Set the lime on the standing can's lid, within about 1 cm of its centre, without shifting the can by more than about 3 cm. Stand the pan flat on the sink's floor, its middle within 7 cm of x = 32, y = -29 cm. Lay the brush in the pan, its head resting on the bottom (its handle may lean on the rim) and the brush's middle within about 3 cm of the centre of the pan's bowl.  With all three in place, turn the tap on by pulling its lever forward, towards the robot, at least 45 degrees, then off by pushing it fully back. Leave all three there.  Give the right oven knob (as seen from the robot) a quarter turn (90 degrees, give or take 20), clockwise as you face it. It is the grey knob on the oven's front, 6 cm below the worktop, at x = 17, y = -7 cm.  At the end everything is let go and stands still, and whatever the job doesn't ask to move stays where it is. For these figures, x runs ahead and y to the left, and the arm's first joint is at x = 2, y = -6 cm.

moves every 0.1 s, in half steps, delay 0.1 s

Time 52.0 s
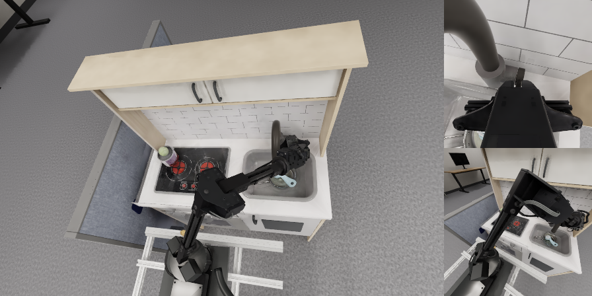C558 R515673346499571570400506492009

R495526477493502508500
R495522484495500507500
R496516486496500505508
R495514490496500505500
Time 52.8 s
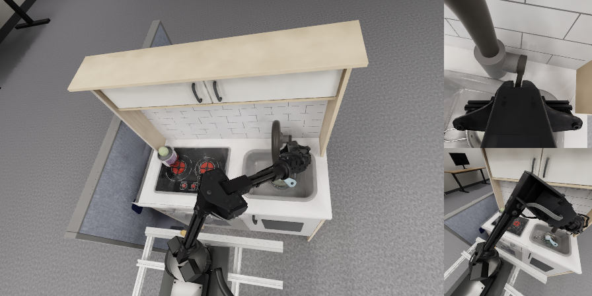C558 R515677343497573568400502493010

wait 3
R499498502500500500514
R499498502500500500509
R502494505
R510486508504502495500
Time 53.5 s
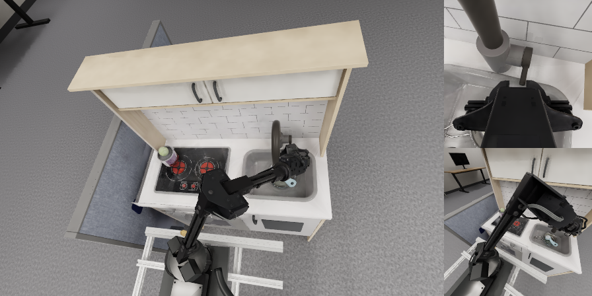C558 R514680341495575566400500492020

R508486507
R507488505
R502498488
R501506473
R498516470
R498524474
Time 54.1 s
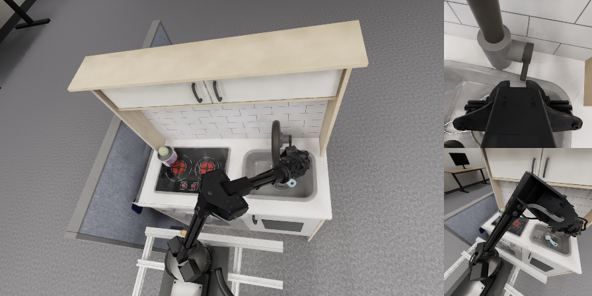C558 R513681338495575566400501492019

R502520488500500500481
R501516496500500500481
R502510505500502500494
R504500514
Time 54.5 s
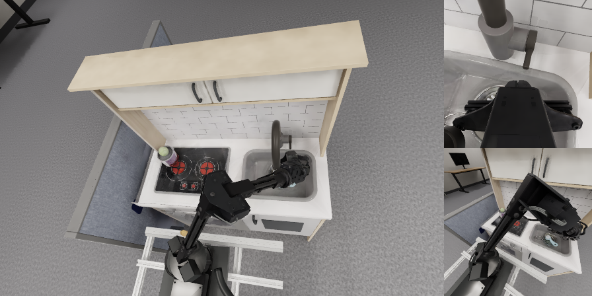C558 R513683337494574567400500491000

R505482523
R507464528
R505458534
R504456537
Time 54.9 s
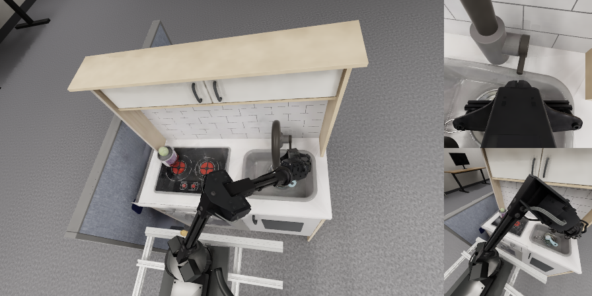C558 R515681339495575566400498495000

R504466537
R501476540503496497500
R496482535503496497500
R496490524
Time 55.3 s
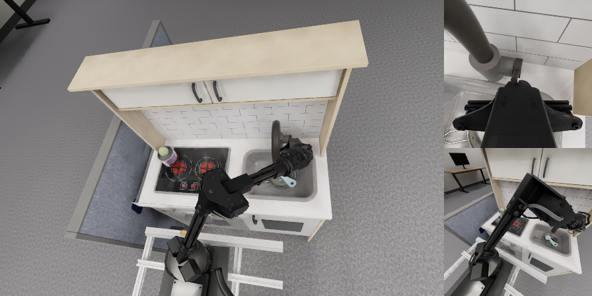C558 R516676344497575567400499496000

R496492524
R496494524
R495496528
R492496529
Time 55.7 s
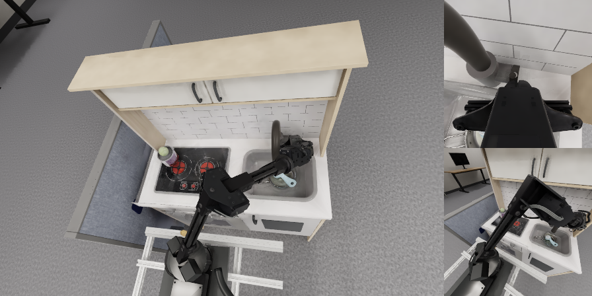C558 R517675346497574567400500496000

R492496529
R490496522
R490498518
R488498517
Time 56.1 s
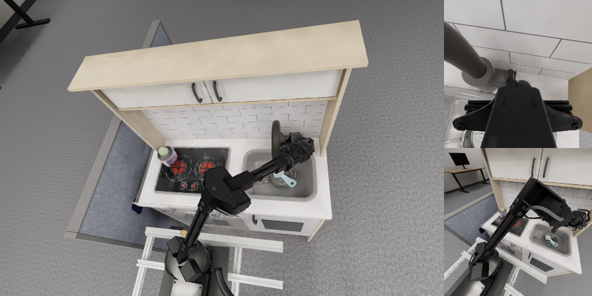C558 R518675348498574567400501496000

R486498516
R486498516
R486498516
R489498513
R490500511
R490498511
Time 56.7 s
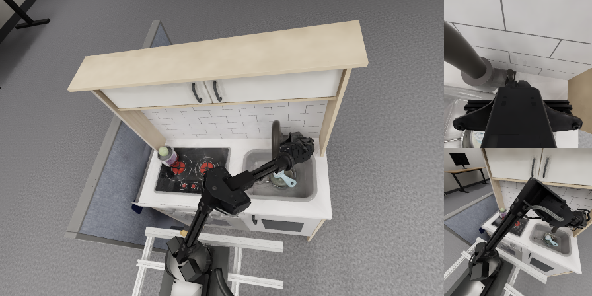C558 R518675348498575567400501496000

R493498508
R493500508
R494498506
R494498506
R494500506
R496500505
R496498505
R497500503
R497500503
R497500503
R497500503
R497500503
R497500503
R497500503
R497500503
R499480497
R499460491
R500450483
R502438475
R515458457494510498500
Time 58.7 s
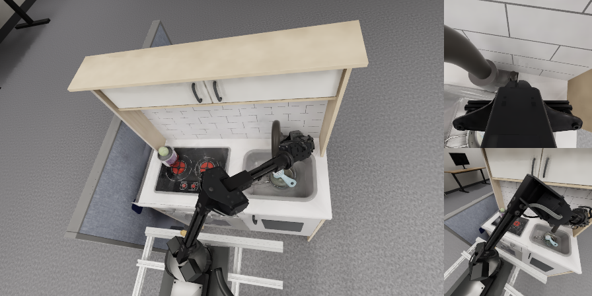C558 R517670348496575566400500495000

R529482440485524495500
R546508429477536492500
R549518432477542492500
R551514431474536491500
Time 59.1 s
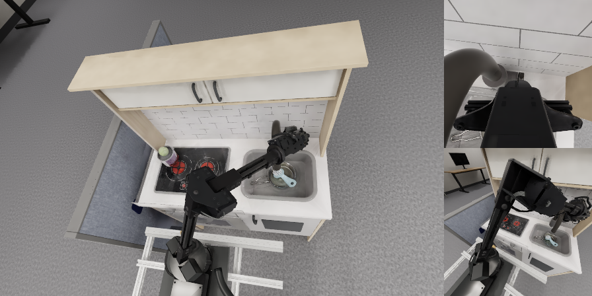C558 R516666346504581559400502504000

R552506429472530490500
R561492422468518493500
R567476417467504497500
R565464410466498499500
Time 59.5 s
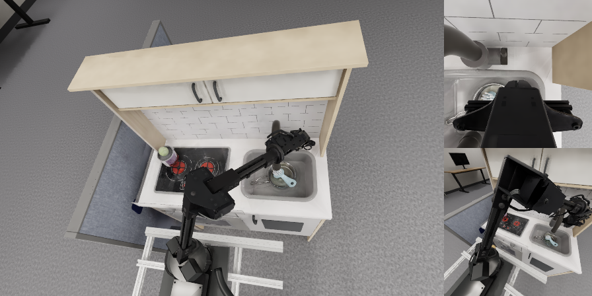C558 R521664338512592537401510510000

R561464398466498501500
R533468399473506497514
R509470401479514495507
R491468404479514495500
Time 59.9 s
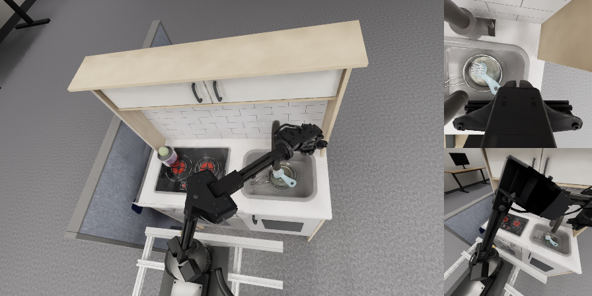C558 R524659327512597521401511503006

R478476410483518494500
R464488415488520498506
R460490419489518496506
R485494440493514495500
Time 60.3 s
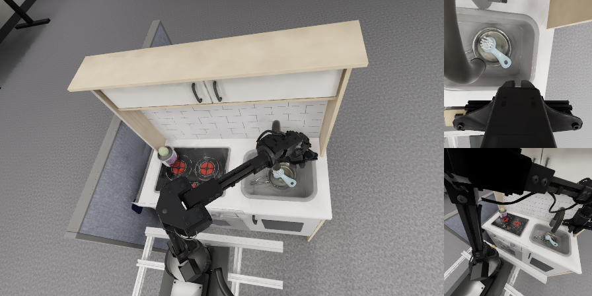C558 R514654314515598508401514510010

R476506452497512501509
R460516450499512504509
R446516448499512504505
R475510457499512502500
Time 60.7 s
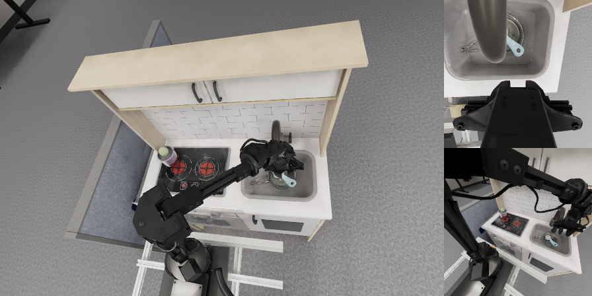C558 R505655311514599507401513511019

R474512459499512502509
R457520458499514504509
R444520455500512506500
R472512465501510503500
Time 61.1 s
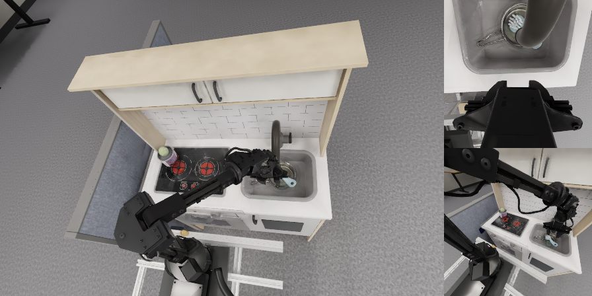C558 R495658307511599506401511513027

R472512465499510502509
R457516460499512504509
R443518457498512506505
R470512464499512504500
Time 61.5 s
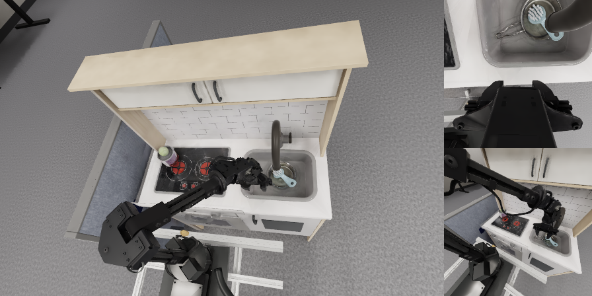C558 R484660304508599506401507515036

R469512468499510504509
R455516465498512506509
R443518461497510508505
R470512471499510502500
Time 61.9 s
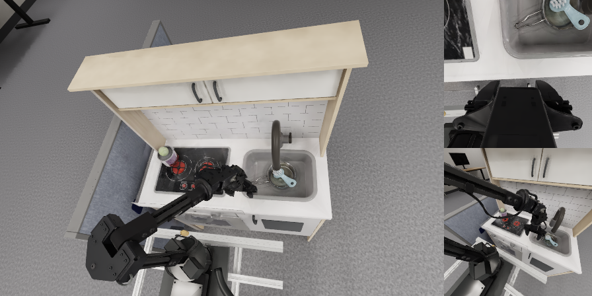C558 R473663301504600505401503516045

R470512471499510502508
R454516467499510504507
R443518463498510506500
R469512472499508502500
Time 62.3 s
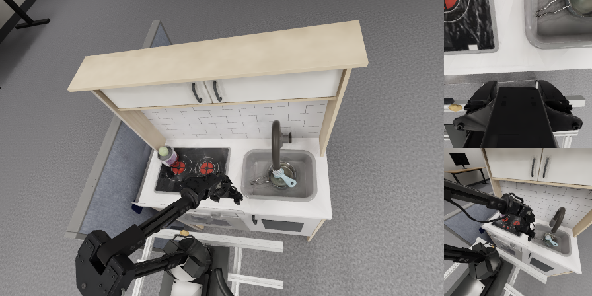C558 R460665297500600504402500518051

R480526466502504501500
R475542455504504501500
R471546450501504504500
R469546462503500503500
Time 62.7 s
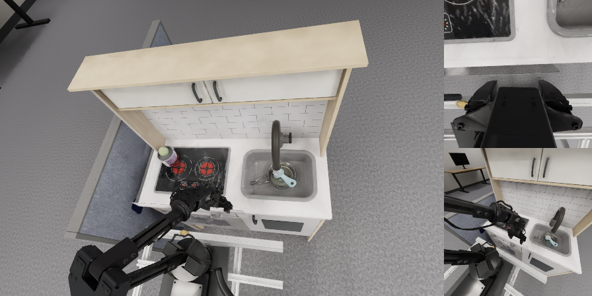C558 R453672292498600506401497516051

R464552469507500505500
R471542473504500506500
R470542477506500502500
R462548483510498501500
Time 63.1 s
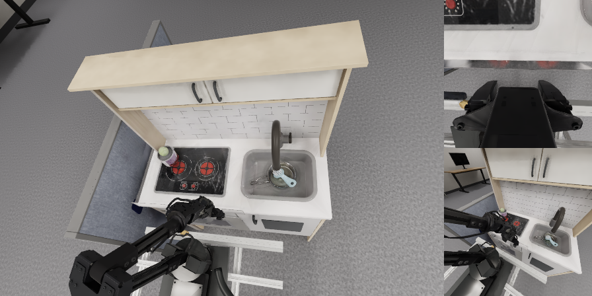C558 R445679291496599515401494512051

R476534479
R488528481500500494500
R487532489506500487500
R493538485499500478500
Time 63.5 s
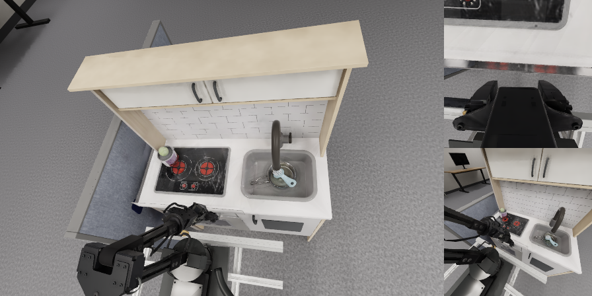C558 R440685290497598520400495507051

R509538486495500471500
R515534486494500468500
R522528486492502463500
R520524490494502462500
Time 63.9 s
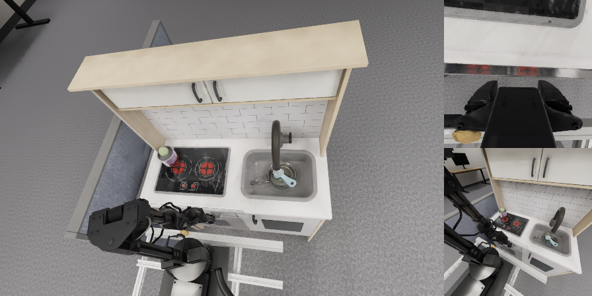C558 R439692290515597521401514507051

R518522498498500463500
R513518505502500465500
R510516508505502466500
R509510503503502478500
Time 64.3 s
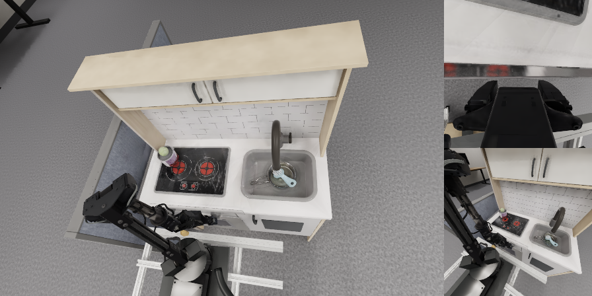C558 R440697290539589522408539504051

R512508502504504482500
R517506506508508477500
R515506505506506477500
R514508507507504475500
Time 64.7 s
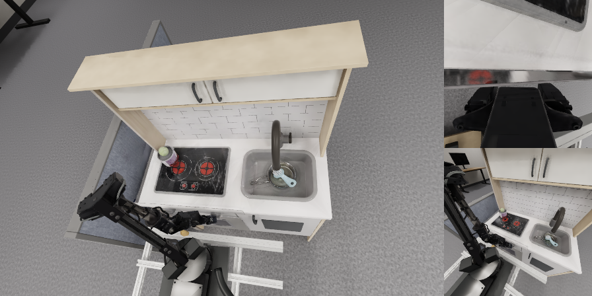C558 R440699292553580527416553507051

R516508508508504471500
R518506504504504476500
R517502500499506489500
R515498499499506496500
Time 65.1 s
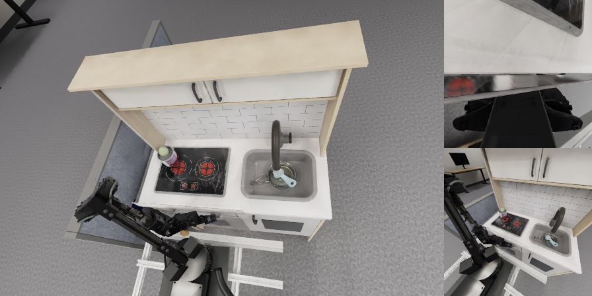C558 R440701293562572531423563508051

R515496499499508497500
R517498500499508497500
R517498500499508497500
R513498500501506498500
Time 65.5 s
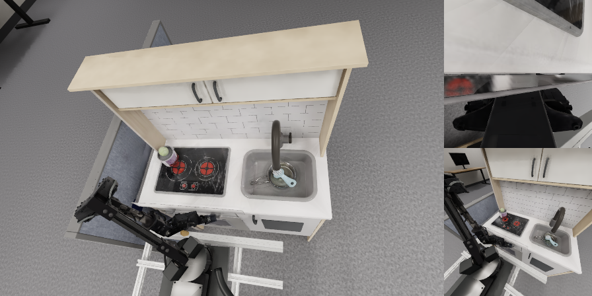C558 R441700293563571531424564509051

R509498499
R505498498
R504500499
hold
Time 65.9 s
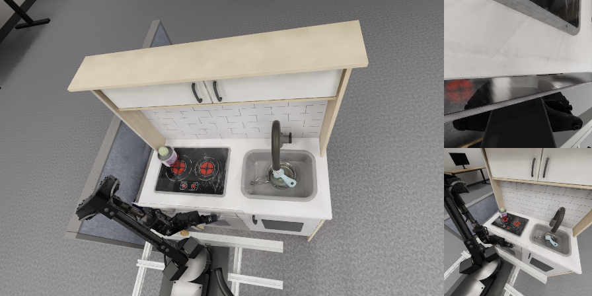C558 R441700293564571530424564510051

hold
hold
hold
R506504502
R509508503
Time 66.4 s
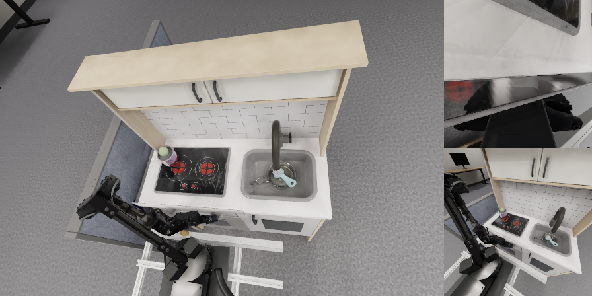C558 R442701293564571530424564510051

R512510502498500499500
R511510504
R511510504
R511510506
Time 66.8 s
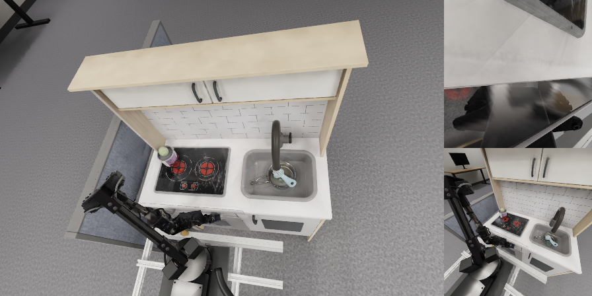C558 R444703293564571530425566506051

R509508505
R502504505504502499460
R498500506504502499460
R500498506504502499463
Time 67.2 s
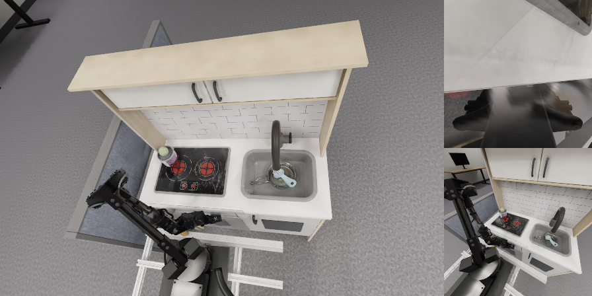C558 R445704293564571529424565506038

R499498508504502499463
R499498508504500499463
R499498508
R500498506
R500498506
R500498506
R500498506
R499498508
R500498506
R500498506
R500498506
R500498506
R500498506
R500498506
R500498506
R496498505507502517490
R494500504508502532490
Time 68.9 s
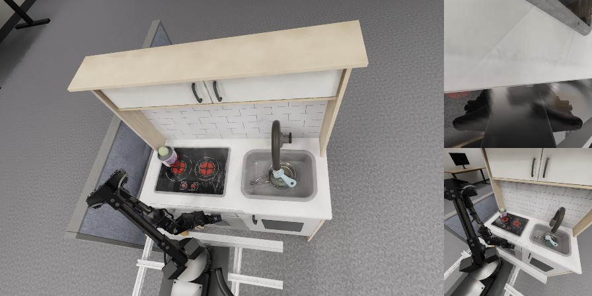C558 R445704293561573530422563506039

R497500501507504536490
R497498503506504538490
R499498502505506540490
R499498502506506538490
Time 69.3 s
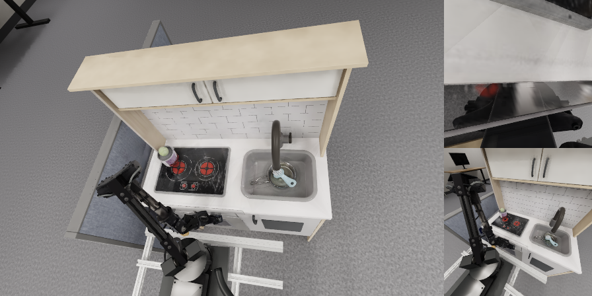C558 R445704293542585531410542507039

R499500502508506539490
R499500504507506541490
R499498502505508540490
R499498502505508540490
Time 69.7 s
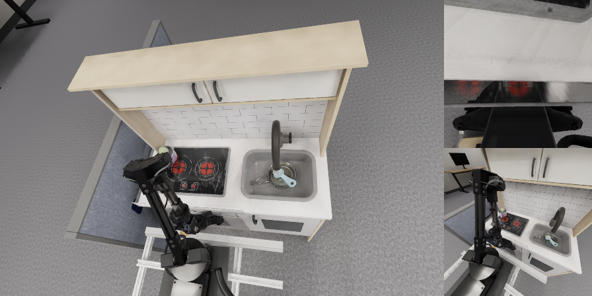C558 R444704293514593534401512509039

R501500503505508540490
R499500502505508540490
R499498504505510540490
R499498502503510539490
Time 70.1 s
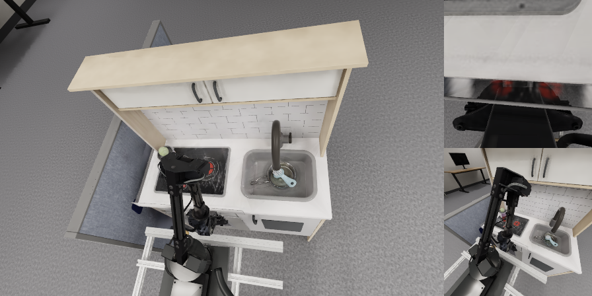C558 R444704293491592537401487509039

R499498504503508541490
R499498504505508542490
R498500506505508542490
R498498506503508541490
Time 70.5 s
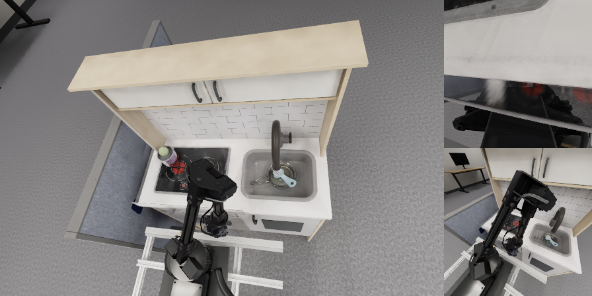C558 R443704293463584540410457508039

R500498506503508539490
R499498508505510542490
R497496508505508542490
R497496508503508541490
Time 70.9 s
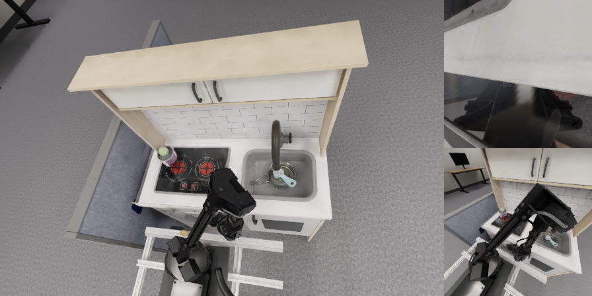C558 R443703293445572542423437506038

R499498508502508526490
R499498508500506513490
R499498508497506508490
R499498508498506506490
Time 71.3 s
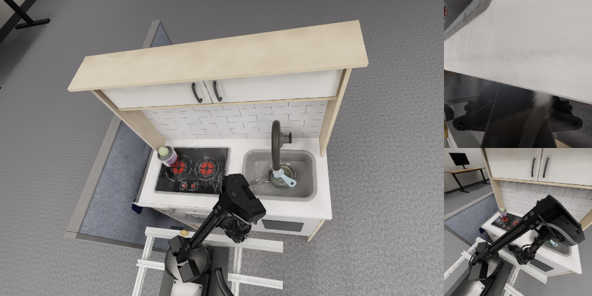C558 R443703293436563544431427505038

R499498508496506505490
R499496508498506506490
R499498508498506506490
R499498508496506505490
R500498506498506506490
R499498508498506506490
R499498508498506506490
R500498506498506506490
R499498508498506506490
R497498508496506505515
R499498508496506505515
R500498506499504504512
R500500506
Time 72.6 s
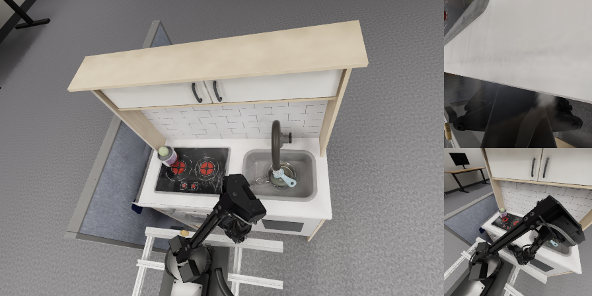C558 R442703293436562545433426508051

R500500506
R500500506
R501500504
R511488493
R519480481
R518484485495502484500
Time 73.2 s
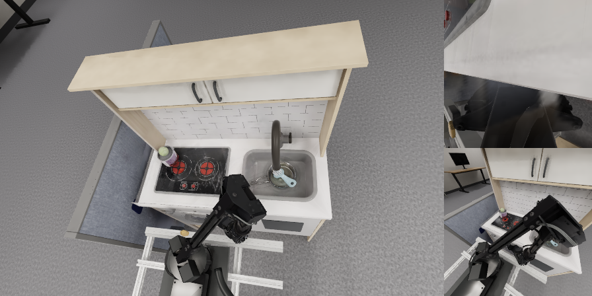C558 R443701292434560545435424507052

R510492491487504470500
R498492489484500467500
R494492487484496467500
R494490485482494466500
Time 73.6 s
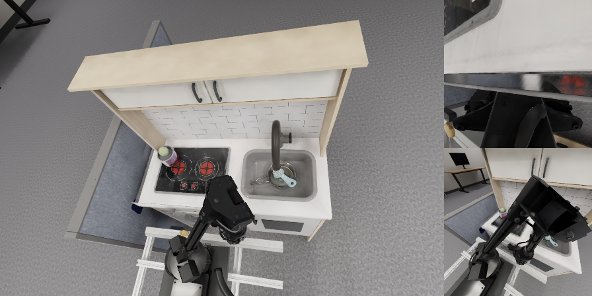C558 R446700291449575543423439515052

R495488484482494466500
R495486484484492467500
R496486486484494467500
R499486489486494466500
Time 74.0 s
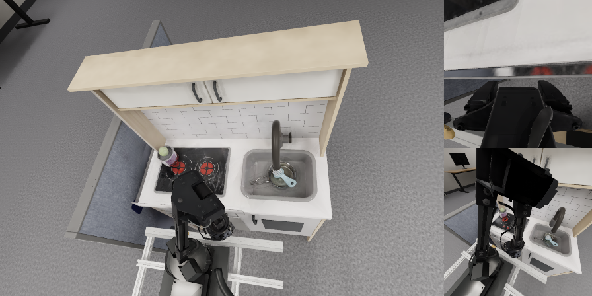C558 R447697289472590532409464522052

R501484490488492466500
R506482489486494466500
R509480493489492464500
R509478493489492464500
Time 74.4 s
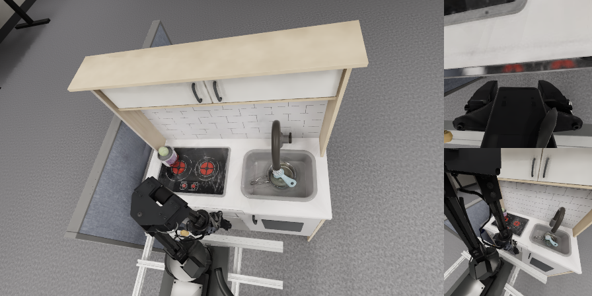C558 R449694288492596525404486523052

R508476490488492468500
R504472495488490473500
R501470498489494477500
R490464503487494487500
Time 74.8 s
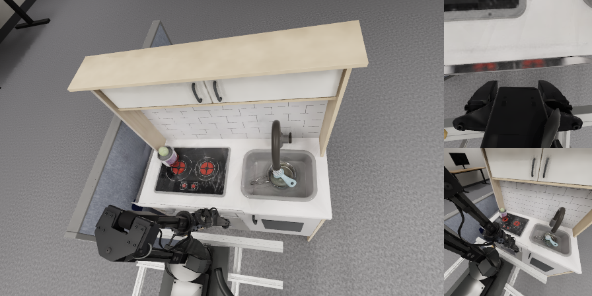C558 R451690287513598517402510520052

R482460511489492496500
R470454519492490506500
R463452517492488512500
R455448514493486519500
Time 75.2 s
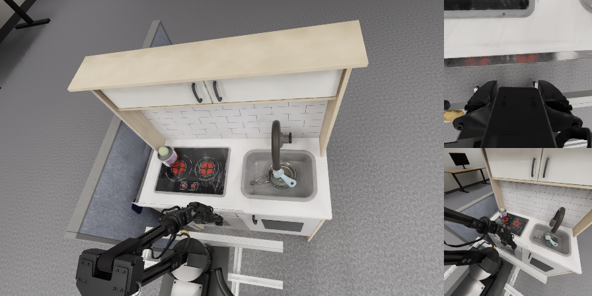C558 R447682287513599506402512515052

R448444510493484525500
R468464506497490516500
R490486503501494504500
R496498499
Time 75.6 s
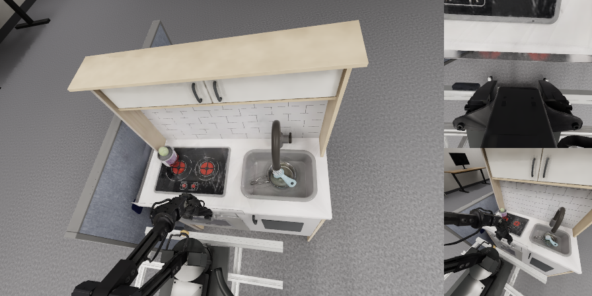C558 R440674289501600503400501508052

R496498499
R496498499
R496498499
R496498499
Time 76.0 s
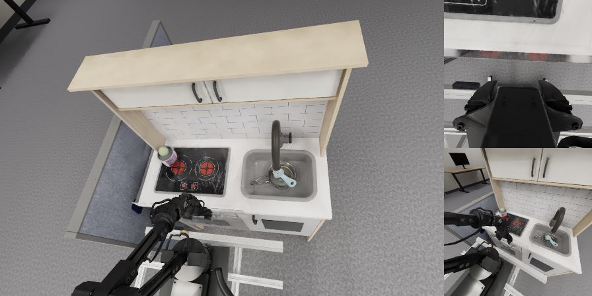C558 R440674289501600503400501508052

hold
hold
hold
hold
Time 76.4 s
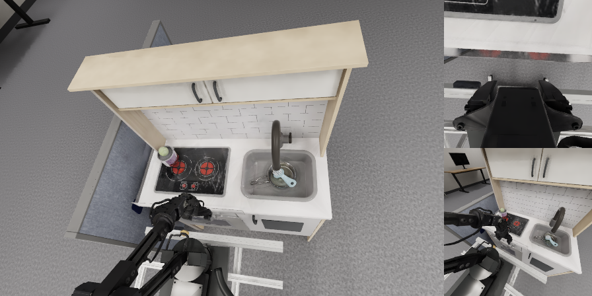C558 R439674289501600503400501507052

hold
hold
hold
hold
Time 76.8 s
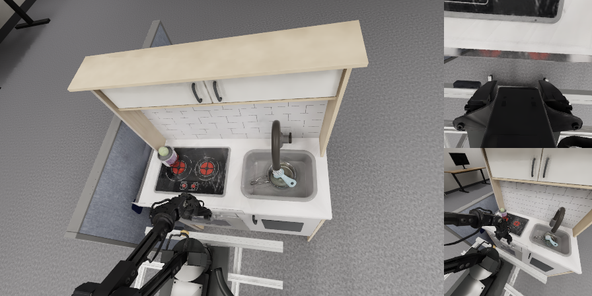C558 R439673289501600503400500507052

hold
hold
hold
hold
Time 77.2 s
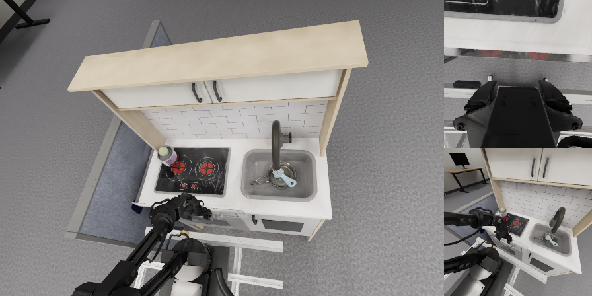C558 R439673289501600503400500507052

hold
hold
hold
hold
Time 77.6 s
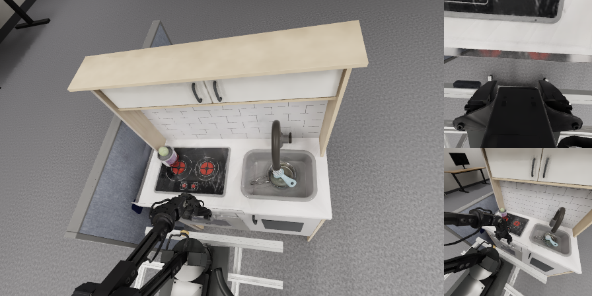C558 R439673289501600503400500507052

done
